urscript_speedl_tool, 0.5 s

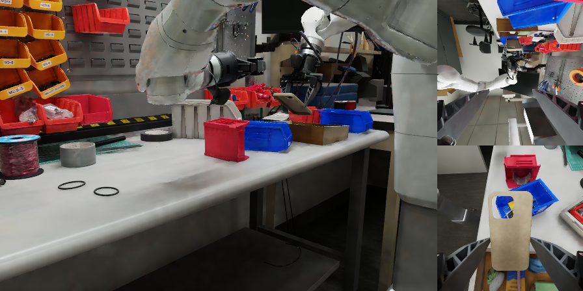R 246 110 1184, -31 87 -39, -74 4 67, 72. L 76 -14 959, 62 -9 78, -78 0 62, 82. Camera 239, 0 20 98, 100 0 0

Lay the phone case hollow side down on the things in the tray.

speedl(in_tool([-0.097, 0.011, -0.014, -0.04, -0.45, 0.03]), a=5) # right
rq_move(77) # right
speedl(in_tool([0.000, 0.000, 0.000, 0.00, 0.00, 0.00]), a=5) # left
rq_move(0) # left
